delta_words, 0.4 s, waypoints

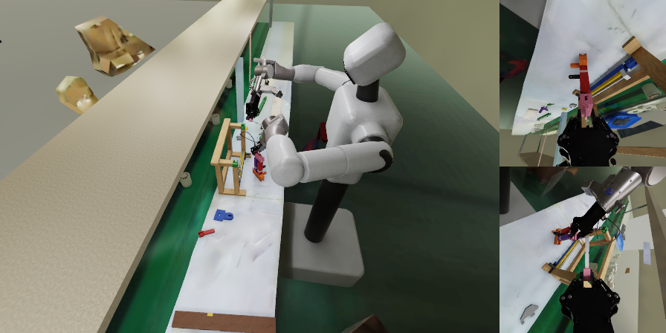R 0 645 980, -29 63 -72, -57 -72 -40, 16. L 34 751 846, -26 87 42, -86 -1 -51, 22. Camera 906, 0 71 70, 100 0 0

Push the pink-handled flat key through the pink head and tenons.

R right 0 tipaway 0 close 16 L right 1 down 10 tipaway 0 close 22
